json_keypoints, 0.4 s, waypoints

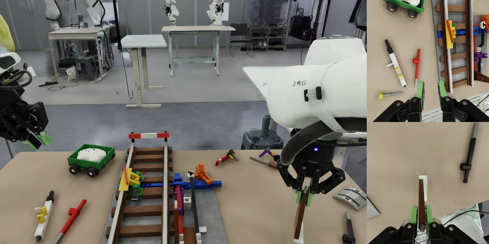R 364 -294 143, 0 -1 -100, -35 -94 1, 11. L 451 314 239, 20 -39 -90, 0 -92 40, 22. Camera -108 -34 557, 90 1 -43, 1 -100 -1
{"right": {"points": [364.3, -293.2, 263.1, 369.3, -279.7, 142.9, 358.4, -308.9, 143.3]}, "left": {"points": [427.1, 361.3, 347.0, 451.0, 294.7, 247.9, 451.1, 333.4, 230.9]}}

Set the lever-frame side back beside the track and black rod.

{"right": {"points": [361.5, -132.4, 260.1, 361.4, -122.7, 140.1, 360.9, -143.1, 140.2]}, "left": {"points": [427.0, 361.3, 347.0, 450.9, 294.6, 247.8, 451.0, 333.3, 230.8]}}
